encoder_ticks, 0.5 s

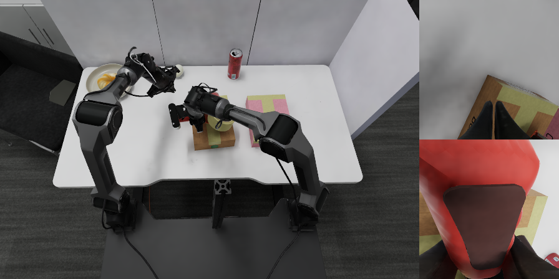R joints 57 121 -102 -18 62 -42, 317 62 141, 34 7 -94, 91 23 34, 31. L joints -15 111 -87 -19 51 -38, 437 153 149, 26 -33 -91, 52 -74 42, 0. Camera -187 14 934, 46 -1 -89, 0 -100 1
2698,3424,886,1844,2749,1575,31,1880,3308,1054,1835,2628,1620,0

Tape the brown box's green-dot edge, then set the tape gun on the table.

2700,3405,882,1837,2746,1566,0,1880,3308,1054,1835,2628,1620,0
